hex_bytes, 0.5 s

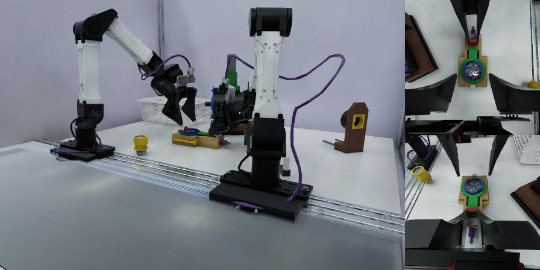R 37 220 1004, -85 28 45, 47 3 88, 22. L -56 193 1059, 71 57 -41, -50 0 -87, 85. Camera 284, 0 23 97, 100 0 0

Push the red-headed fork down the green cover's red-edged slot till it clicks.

7CB8097757CD7A58399AA800800800800800800035
